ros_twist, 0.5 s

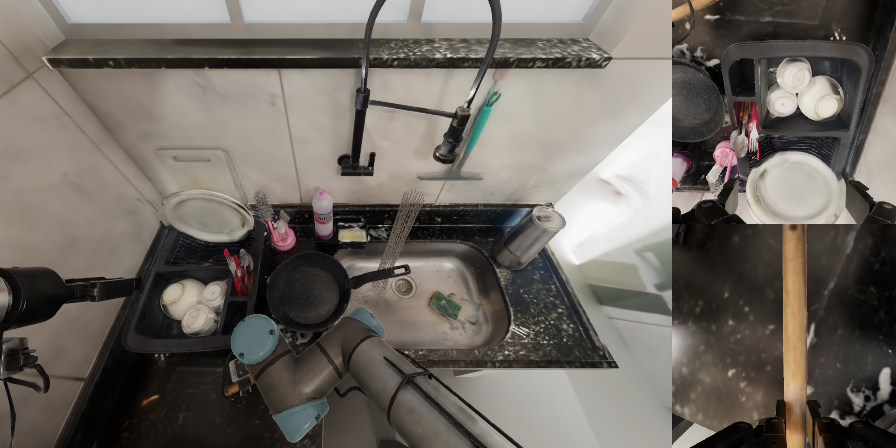R 287 103 101, -1 0 -100, 91 41 -1, 19. L 375 365 428, 48 -1 -87, -1 100 -2, 88. Camera 199 -33 866, 57 0 -82, 0 -100 0

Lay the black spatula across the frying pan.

right_twist: {linear: {x: 0.023, y: -0.011, z: 0.006}, angular: {x: 0.01, y: 0.00, z: 0.08}}
right_gripper: {position: 0.000}
left_twist: {linear: {x: 0.000, y: 0.000, z: 0.000}, angular: {x: 0.00, y: 0.00, z: 0.00}}
left_gripper: {position: 0.088}
